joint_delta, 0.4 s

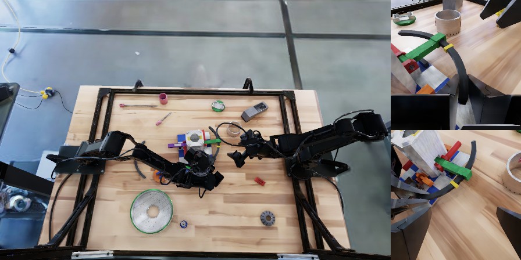R joints 4 68 23 -4 20 46, 37 -168 79, 30 63 -72, 69 -66 -29, 79. L joints -14 133 82 2 -51 -41, 3 -73 39, 65 -58 -49, -67 -74 -1, 10. Camera -314 6 1024, 42 0 -91, 1 -100 1

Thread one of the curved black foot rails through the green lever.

R500500500500500500501 L503528563423473447490
